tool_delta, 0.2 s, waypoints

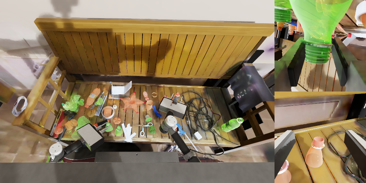R 268 751 442, 45 33 83, 89 -8 -45, 50. L -190 820 270, 67 35 65, -73 20 65, 23. Base. Head 0 57. Camera 905, 0 84 54, 100 0 0

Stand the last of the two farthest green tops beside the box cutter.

R501500500499499500499 L513499506501500499477 B500500500 E500499
